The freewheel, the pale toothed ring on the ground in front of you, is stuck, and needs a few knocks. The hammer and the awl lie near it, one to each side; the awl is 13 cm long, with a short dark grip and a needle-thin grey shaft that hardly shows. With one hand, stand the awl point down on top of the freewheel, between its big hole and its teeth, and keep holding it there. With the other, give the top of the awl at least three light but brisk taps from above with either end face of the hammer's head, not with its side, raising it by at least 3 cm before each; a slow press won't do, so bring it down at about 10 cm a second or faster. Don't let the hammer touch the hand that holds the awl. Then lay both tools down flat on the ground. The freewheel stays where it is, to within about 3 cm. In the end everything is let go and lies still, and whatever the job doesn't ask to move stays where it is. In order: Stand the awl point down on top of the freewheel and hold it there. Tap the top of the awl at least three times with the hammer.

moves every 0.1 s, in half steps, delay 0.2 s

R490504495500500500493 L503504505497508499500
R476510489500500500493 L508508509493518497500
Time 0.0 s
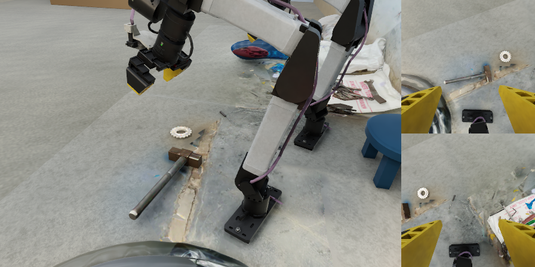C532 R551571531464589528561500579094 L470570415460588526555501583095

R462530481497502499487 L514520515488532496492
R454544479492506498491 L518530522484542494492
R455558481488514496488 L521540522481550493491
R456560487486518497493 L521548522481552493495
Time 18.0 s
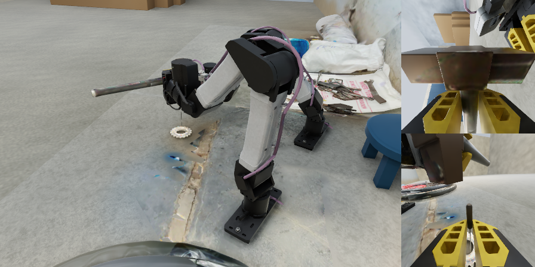C532 R480618487438500422422503562008 L471590479463507593505600494021

R502502503 L488482526506500506490
R502500503 L491484520506500506490
R502500503 L491486520506500506490
R502502503 L491484520506500506490
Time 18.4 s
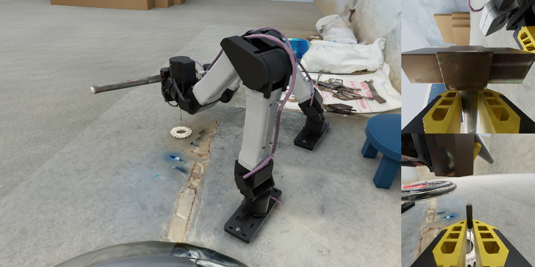C532 R480619487438501422422503562008 L470589483463507593504600495021

R502504503 L491482523506502506490
R502502503 L493480519507502507490
R502502503 L497480514506502506490
R502502503 L499482510506502506490
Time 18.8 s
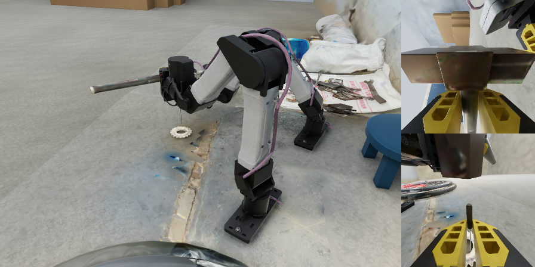C532 R480619487438500422422502562008 L468590485463507593505600494021

R502502503 L499484510506502506490
R502502503 L499484510506502506490
L498484508506500506490
L500484507506500506490
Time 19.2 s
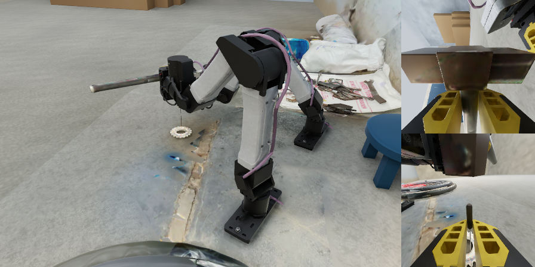C532 R480619487438500422422501562008 L468590485463507593504600495021

L500482504506500506490
L498482501506500506490
L498482501506500506490
L497484499506500506490
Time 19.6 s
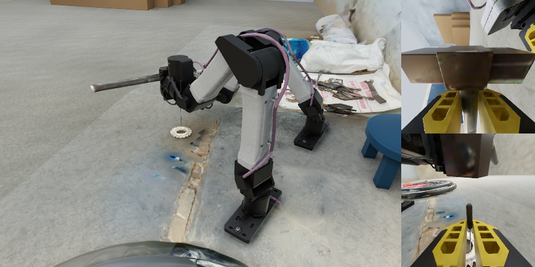C532 R480619487438500421421501562008 L468590486464507593504600494021

L499484498506500506490
L499484498506500506490
L499484498506500506490
L499484498506500506490
L499484498506500506490
R500506500 L500484500506500506490
R500512500 L500484500506500506490
R500512500 L500484500506500506490
R500510500 L500484500506500506490
R498510501 L500484500506500506490
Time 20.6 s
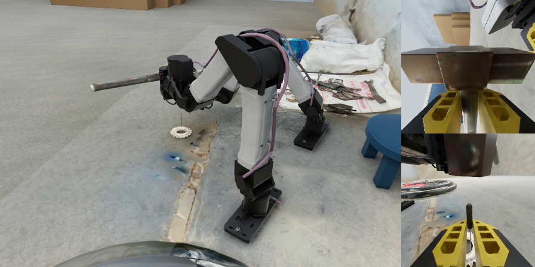C532 R480619487439500421421500561008 L468590487464507593504600494021

R498510501498502494492 L500484500506500506490
R498510501498502494492 L500484500505500504490
R497510502498502494492 L500484500507500503490
R498510501498502494492 L500484500507500503490
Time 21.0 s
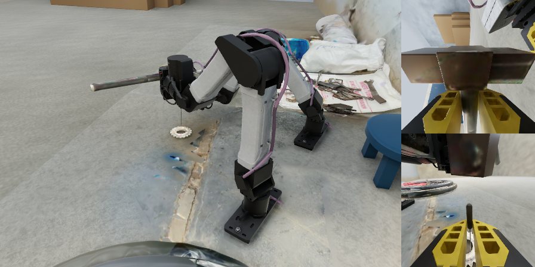C532 R480619486439500421421499561008 L468590487464507593504600494021

R498510501498502494492 L500484500507500503490
R498510501497502495492 L500484500507500503490
R499508503497504495492 L500484500507500503490
R499508503497504495492 L500484500507500503490
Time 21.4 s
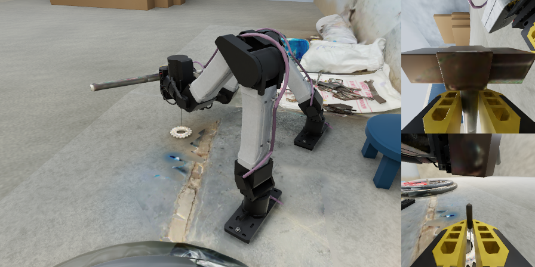C532 R480619486439500420420498561008 L468590487464507593504600494021

R499510503497504495492 L500484500507500503490
R498508501497502495492 L500484500507500503490
R498508501497502495492 L500484500505500504490
R498508501 L500484500506500506490
R498508501 L500484500506500506490
R500508500 L500484500506500506490
R500508500 L500484500506500506490
R500508500 L500484500506500506490
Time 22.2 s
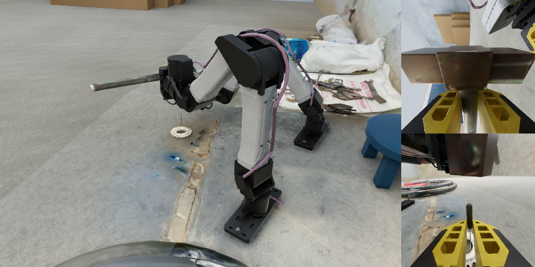C532 R480619487439500421421500561008 L468590487464507593504600494021

R501508502 L500484500506500506490
R500510500 L503474501506500506490
R500512500 L506466501506500506490
R500512500 L503496501506500506490
R500512500 L503528501506500506490
R502512499 L504532500506500506490
R502512499 L505560497
R502512499 L508578495
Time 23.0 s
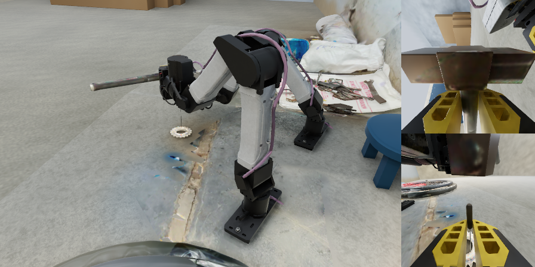C532 R480619487439500421421500561008 L468590487464505593503600496021

R500512500 L508562495
R502512499 L509504492
R502512499 L511466491
R502512499 L512462490
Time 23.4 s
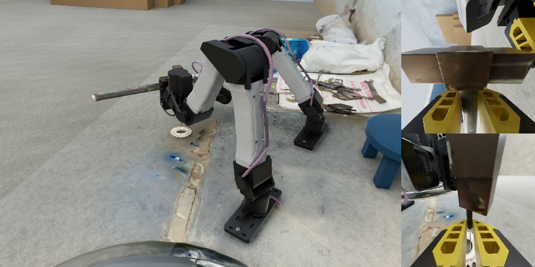C532 R480619487438500421421500562008 L467598488463503593502600498020

R502512499 L511434491
R501512497 L508406495
R501512497 L506410498
R502512499 L505458497503500505490
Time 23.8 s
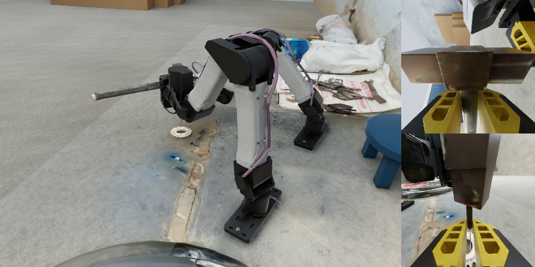C532 R480619487438500421421501562008 L468596487463506593504600496020

R502512499 L507520496
R502512499 L507548496
R502512499 L508576495
R502512499 L508592495
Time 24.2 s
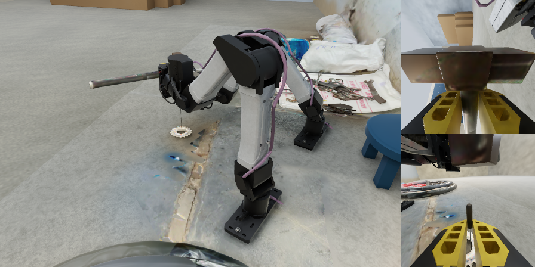C532 R480619487438500421421501562008 L468587487463502593502600498021

R502512499 L508570495
R502512499 L510506494503500505490
R502512499 L511464491
R502512499 L511462491
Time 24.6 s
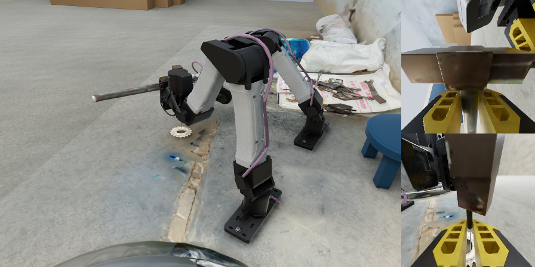C532 R480619487438500421421501562008 L467598488463503593503600498020

R502510499 L512434493
R502512499 L508406495
R502512499 L508410497502500506490
R502512499 L508456497504500507490
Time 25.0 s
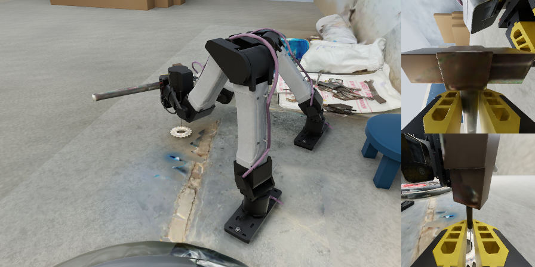C532 R480619487438500421421501562008 L468596487463506593505600495020

R502512499 L508516497503500505490
R501512497 L508546497
R502512496 L507576496
R502512499 L508592495
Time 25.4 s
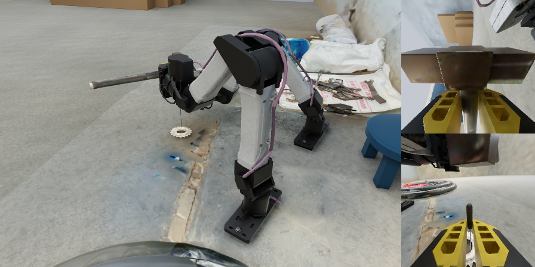C532 R480619487438500421421501562008 L468588487463502593502600498020

R502512499 L508570495
R502512499 L510504494504500507490
R503512498 L511464491
R502512499 L511460491
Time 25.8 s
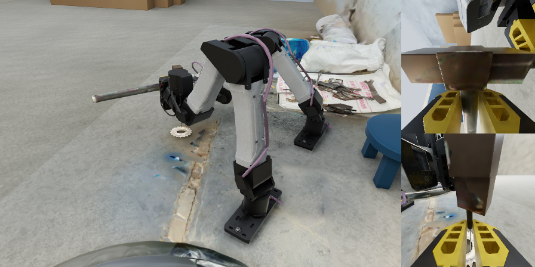C532 R480620487438500422422501562008 L467599488463503593503600498020

R503512498 L512432493
R503512498 L508406495
R503512498 L508408497502502506490
R502512496 L508456497503502508490
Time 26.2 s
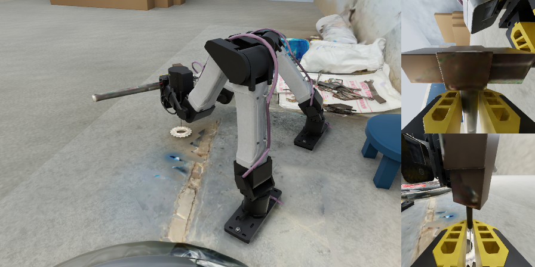C532 R480620487438500422422501562008 L468596487463506593505600496020

R502512496 L507516496502502506490
R503512498 L507548496
R502512499 L507576496
R502512499 L507592493
